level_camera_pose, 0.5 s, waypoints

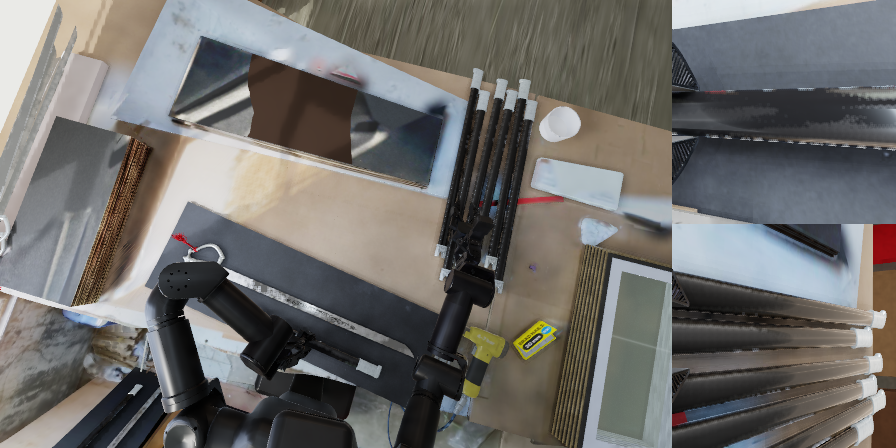R 459 1146 203, 22 56 80, 97 0 -26, 42. L -88 1141 -266, 31 94 -11, 40 -2 92, 31. Camera 1190, 0 99 12, 100 0 0
R615786301522556580597500474042 L478785183531594489540498592031

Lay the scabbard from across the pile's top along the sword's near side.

R614787301521556580597500475042 L477791182530595487541499591000
